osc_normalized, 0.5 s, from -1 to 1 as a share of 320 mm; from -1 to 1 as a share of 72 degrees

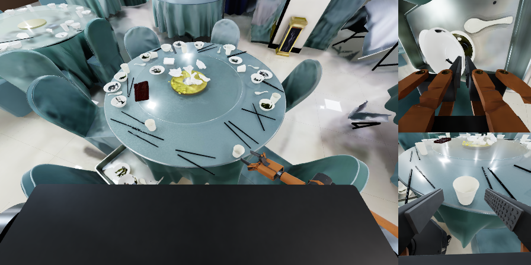R 368 -279 91, 69 52 -51, 59 -80 -2, 71. L 244 478 -200, 29 35 -89, -61 -65 -45, 7. Base. Camera 58 -1 823, 54 -1 -84, 0 -100 1

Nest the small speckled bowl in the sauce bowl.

[0.000, 0.000, 0.000, 0.000, 0.000, 0.000, -1.00, -0.003, 0.003, -0.081, 0.002, 0.007, 0.006, 1.00, 0.000, 0.000, 0.000]
